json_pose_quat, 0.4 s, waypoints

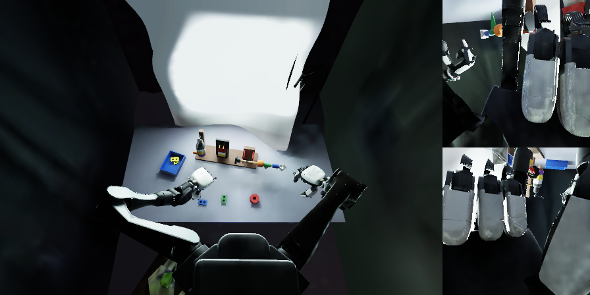R 343 -306 120, -23 71 -66, -91 -41 -12, 55, tips 42 117 75, 45 35 81, 22 79 11, 36 77 -2, 48 77 -19. L 309 164 97, -14 -21 -97, 81 -58 1, 45, tips 18 -108 82, 20 -37 84, 16 -73 18, 32 -72 8, 49 -71 -4. Camera -127 50 1248, 51 3 -86, 6 -100 0
{"right": {"position": [0.343, -0.306, 0.120], "rotation": [0.266, -0.779, 0.475, 0.311], "gripper": 0.055, "thumb": [0.042, 0.117, 0.075], "index": [0.045, 0.035, 0.081], "middle": [0.022, 0.079, 0.011], "ring": [0.036, 0.077, -0.002], "little": [0.048, 0.077, -0.019]}, "left": {"position": [0.309, 0.164, 0.097], "rotation": [0.062, 0.883, 0.452, -0.109], "gripper": 0.045, "thumb": [0.018, -0.108, 0.082], "index": [0.020, -0.037, 0.084], "middle": [0.016, -0.073, 0.018], "ring": [0.032, -0.072, 0.008], "little": [0.049, -0.071, -0.004]}}

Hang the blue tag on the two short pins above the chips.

{"right": {"rotation": [0.267, -0.779, 0.475, 0.311], "gripper": 0.060, "thumb": [0.042, 0.116, 0.075], "index": [0.045, 0.036, 0.081]}, "left": {"position": [0.296, 0.185, 0.057], "rotation": [0.136, 0.784, 0.586, -0.154], "gripper": 0.044, "index": [0.020, -0.038, 0.084]}}
